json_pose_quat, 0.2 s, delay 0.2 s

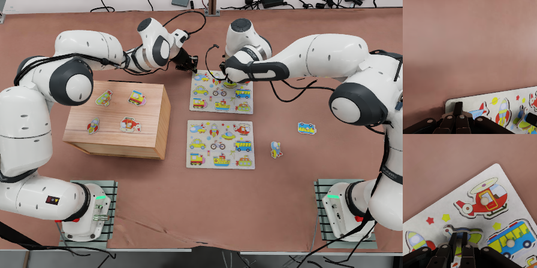R 550 -84 31, -1 -1 -100, -62 -78 1, 12. L 615 88 20, -1 -51 -86, -1 -86 51, 0. Camera -52 39 1041, 31 2 -95, 0 -100 -2
{"right": {"position": [0.550, -0.084, 0.031], "rotation": [0.004, 0.945, -0.328, -0.001], "gripper": 0.012}, "left": {"position": [0.615, 0.088, 0.020], "rotation": [0.262, 0.965, -0.004, -0.002], "gripper": 0.000}}

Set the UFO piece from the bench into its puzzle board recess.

{"right": {"position": [0.552, -0.082, 0.022], "rotation": [0.000, 0.945, -0.328, 0.001], "gripper": 0.000}, "left": {"position": [0.614, 0.089, 0.005], "rotation": [0.257, 0.966, -0.004, -0.004]}}
